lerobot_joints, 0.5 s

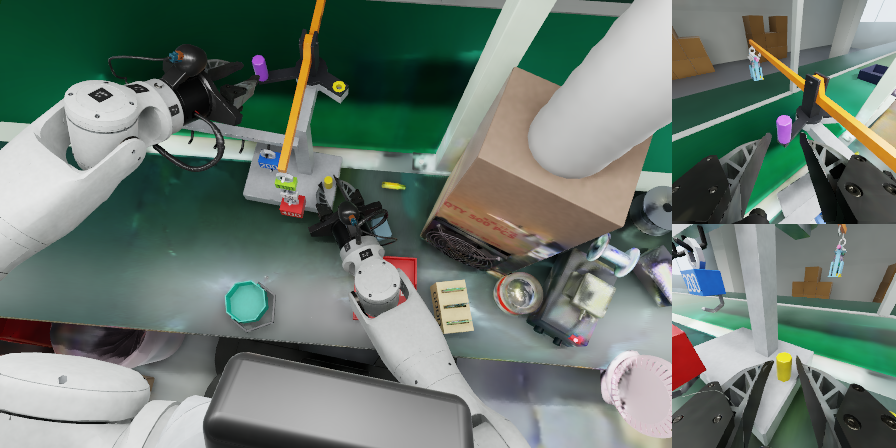R joints -92 -83 50 -73 5 -7 -5, 433 87 54, 81 52 -28, 54 -84 -1, 34. L joints 89 -23 -76 -112 -63 27 -2, 505 236 287, 77 -40 -50, -47 -88 0, 41. Camera 107 6 907, 27 5 -96, 20 -98 0
{"right_j1.pos": -91.9, "right_j2.pos": -83.2, "right_j3.pos": 50.3, "right_j4.pos": -72.6, "right_j5.pos": 4.8, "right_j6.pos": -7.1, "right_j7.pos": -5.0, "right_grip.pos": 42, "left_j1.pos": 89.1, "left_j2.pos": -23.0, "left_j3.pos": -75.6, "left_j4.pos": -111.9, "left_j5.pos": -62.8, "left_j6.pos": 27.0, "left_j7.pos": -2.2, "left_grip.pos": 50}

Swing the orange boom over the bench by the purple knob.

{"right_j1.pos": -106.3, "right_j2.pos": -67.6, "right_j3.pos": 53.6, "right_j4.pos": -98.2, "right_j5.pos": 7.8, "right_j6.pos": 1.7, "right_j7.pos": -2.2, "right_grip.pos": 44, "left_j1.pos": 80.1, "left_j2.pos": -30.3, "left_j3.pos": -68.7, "left_j4.pos": -106.4, "left_j5.pos": -57.5, "left_j6.pos": 29.7, "left_j7.pos": -3.3, "left_grip.pos": 0}
